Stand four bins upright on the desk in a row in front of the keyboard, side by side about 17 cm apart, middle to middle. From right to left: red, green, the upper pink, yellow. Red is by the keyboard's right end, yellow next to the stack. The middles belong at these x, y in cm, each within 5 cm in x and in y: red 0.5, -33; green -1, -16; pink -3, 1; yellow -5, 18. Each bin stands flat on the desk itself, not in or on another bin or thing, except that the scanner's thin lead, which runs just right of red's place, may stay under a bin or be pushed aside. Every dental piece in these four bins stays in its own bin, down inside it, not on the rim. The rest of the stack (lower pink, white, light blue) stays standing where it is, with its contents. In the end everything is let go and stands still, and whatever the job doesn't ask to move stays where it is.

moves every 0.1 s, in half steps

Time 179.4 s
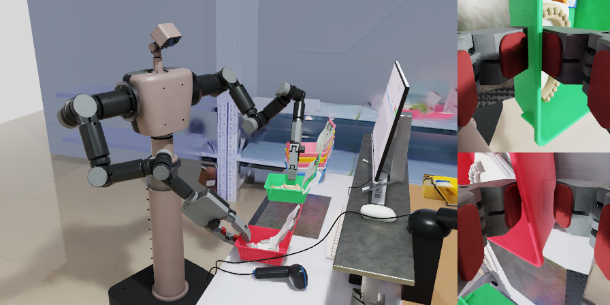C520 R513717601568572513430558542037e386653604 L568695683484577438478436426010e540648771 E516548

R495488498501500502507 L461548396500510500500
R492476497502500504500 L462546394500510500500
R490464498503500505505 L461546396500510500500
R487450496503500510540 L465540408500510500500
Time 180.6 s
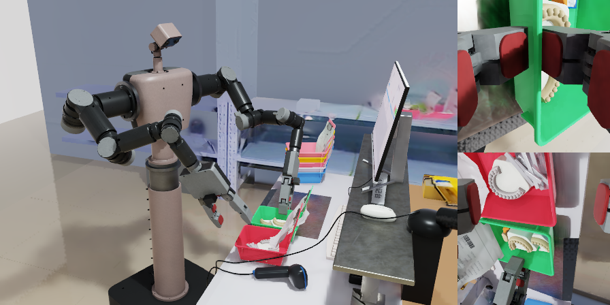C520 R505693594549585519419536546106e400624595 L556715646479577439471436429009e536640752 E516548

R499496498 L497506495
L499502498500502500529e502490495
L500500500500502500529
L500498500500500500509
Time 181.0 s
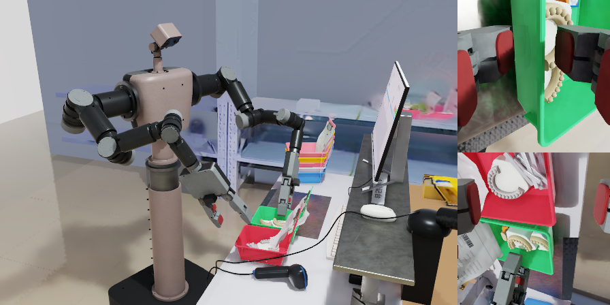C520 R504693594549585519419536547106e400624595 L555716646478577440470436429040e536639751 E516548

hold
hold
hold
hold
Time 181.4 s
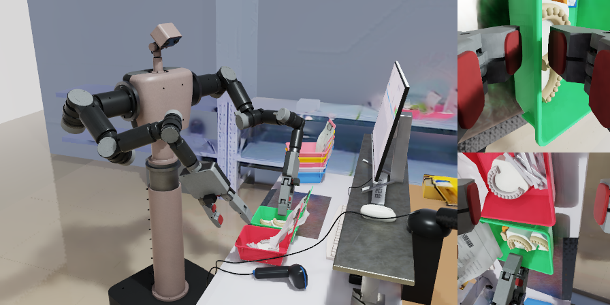C520 R504693594549585519419536547106e400624595 L555715645478576439470436430034e536639751 E516548

L500500500500500500507
hold
hold
L500498500500500500508
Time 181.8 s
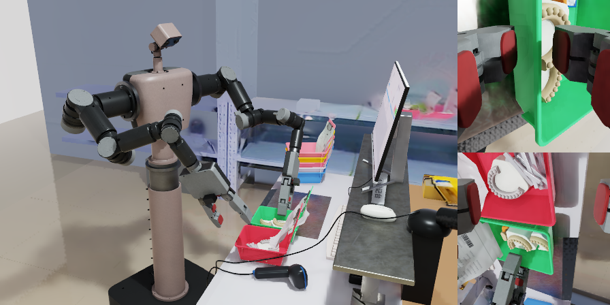C520 R504693594549585519419536547106e400624595 L555715645478576439470436430039e536639751 E516548

hold
hold
L500500500500500500507
hold
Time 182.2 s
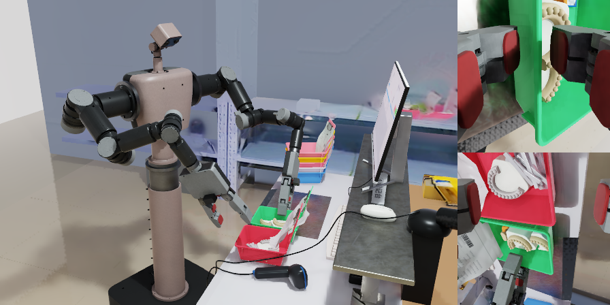C520 R504693594549585519419536547106e400624595 L555715645478576439470436429034e536639751 E516548

hold
L500500500500500500506
hold
hold
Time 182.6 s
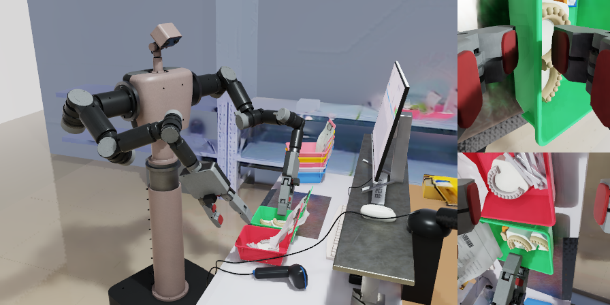C520 R504693594549585519419536546106e400624595 L555715645478576439470436429038e536639751 E516548

hold
hold
L500500500500500500505
hold
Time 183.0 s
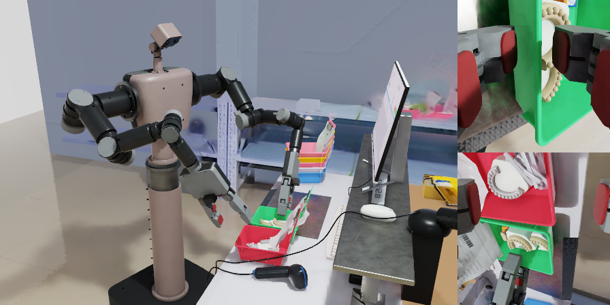C520 R504693594549585519419536546106e400624595 L555715645478576439470436429035e536639751 E516548

hold
L500500500500500500506
hold
hold
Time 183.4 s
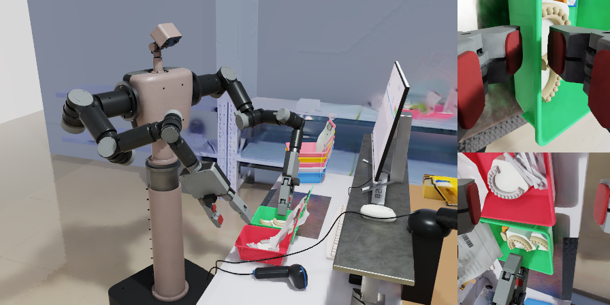C520 R504693594549585519419536546106e400624595 L555715645478576439470436429029e536639751 E516548

L500500500500500500508
hold
hold
L500498500500500500506
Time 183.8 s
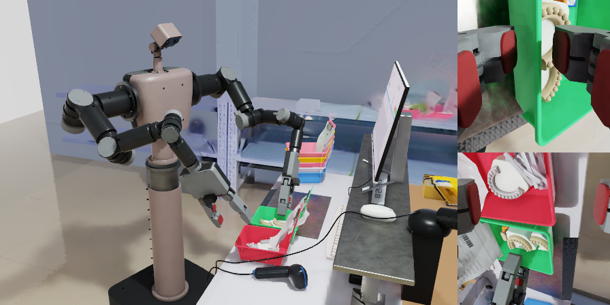C520 R504693594549585519419536546106e400624595 L555715645478576439470436430039e536639751 E516548

hold
hold
hold
hold
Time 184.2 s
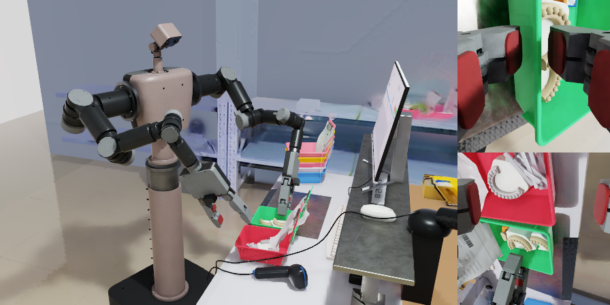C520 R504693594549585519419536546106e400624595 L555715645478576439470436430034e536639751 E516548

L500500500500500500505
hold
L502494504
L505488509500500500508
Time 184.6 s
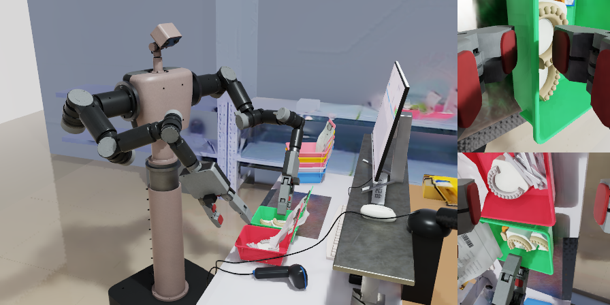C520 R504693594549585519419536546106e400624595 L555714646478576439470435430038e536639752 E516548

L507476519
L511466530
L520456548502498499508
L526448565504496500500
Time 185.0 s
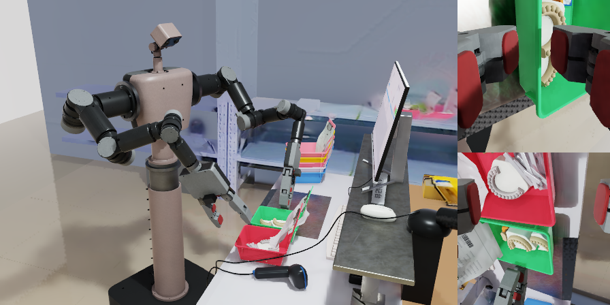C520 R504693594549585519419536547106e400624595 L558706654478577440471437428034e538641755 E516548

L534444584504494500500
L538442597505492497506
L541442607508490498500
L542442609508490498500
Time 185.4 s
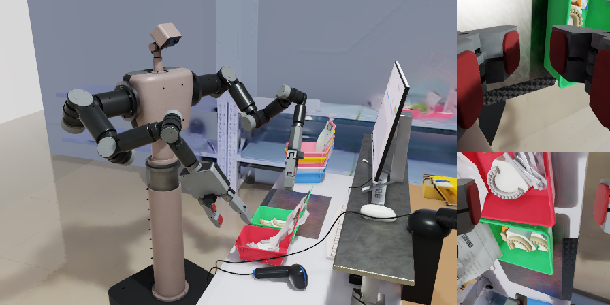C520 R504693594549585519419536547106e400624595 L564696673481580443474440424034e541643762 E516548

L542440609508492498506
L542440609508492498500
L545438610507490496500
L544440608507490496500
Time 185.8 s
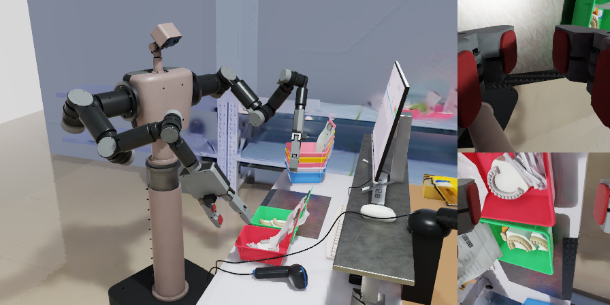C520 R504693594549585519419536547106e400624595 L574683699486584448479446418036e548637771 E516548

L544440608508490498500
L542440609508490498500
L543446611508490498540
L543452611508490498540
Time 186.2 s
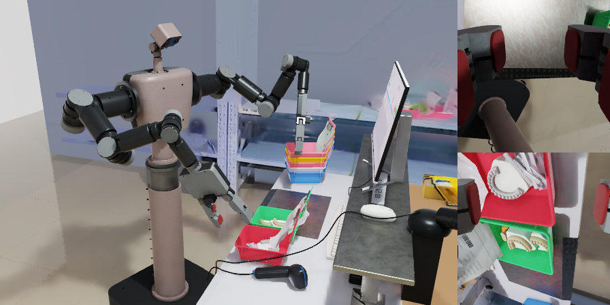C520 R504693594549585519419536547106e400624595 L582671723491588453485452414069e555627779 E516548

L543464611508490498540
L544474612508490498530
L543480615510490497514
L541484616510490497500
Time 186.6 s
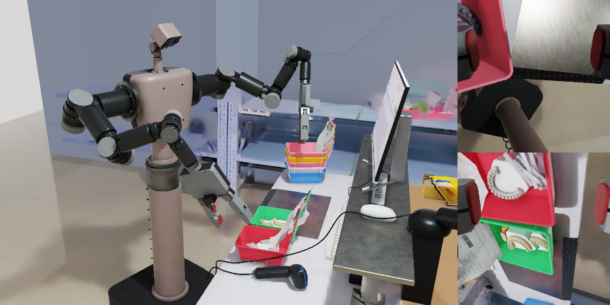C520 R504693594549585519419536547106e400624595 L591666747495591458490458410106e558618791 E516548

L540486614508490498500
L540488614508490498500e501456580
L537488603508490498500e497456573
L531490592506492499500
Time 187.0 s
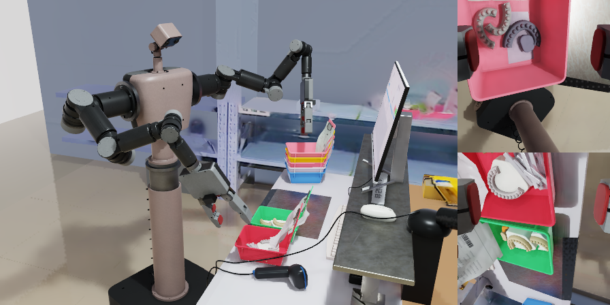C520 R504693594549585519419536547106e400624595 L598664767499593463495463407106e558611805 E516548

L520492562504494500500
L513496538
L506498517
L502498504
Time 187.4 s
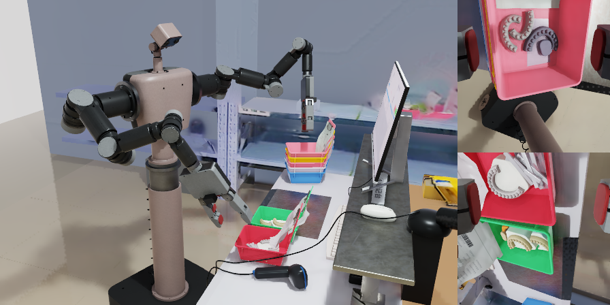C520 R505693594549585520419536546106e401624594 L601663776500593464497464407106e557607810 E516548

hold
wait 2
L500508504500500500460
L501516511497500499460
L501534520493500499489
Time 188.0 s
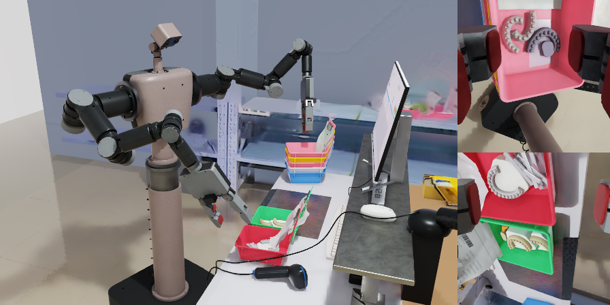C520 R505693594549585519419536546106e401624595 L601665778500593463497463407051e557609811 E516548

L500548527491500500477
L498560532489498501510
L498564532489498501500
L499558521491500500500
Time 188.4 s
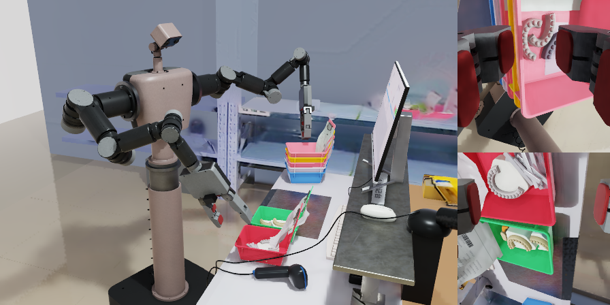C520 R505693594549585520419536546106e401624595 L601677783501590456496456410045e554618815 E516548

L498550510
L498542496
L498536487498500501500
L499528485
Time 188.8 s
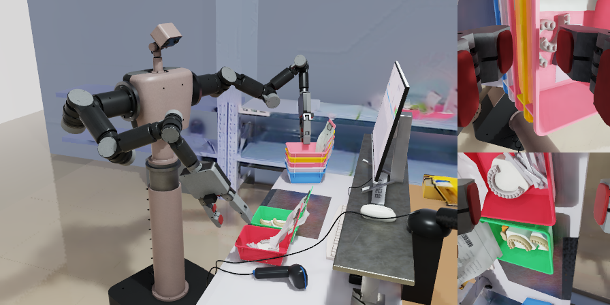C520 R505693594549585520419536546106e401624594 L601685783501589454497454411044e552624815 E516548

L498524487
L500516491
L500510496500500500505
L499504498500500500464
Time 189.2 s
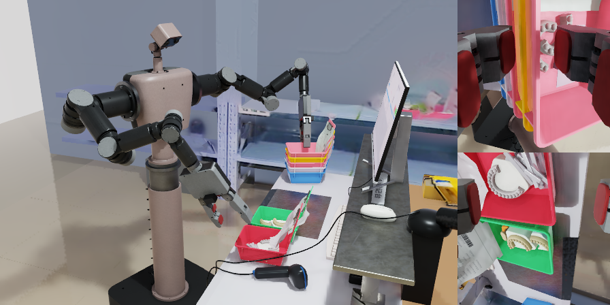C520 R505693594549585520419536546106e401624594 L601688781501589454497454411027e551626814 E516548

L499502498500500500467
hold
hold
hold
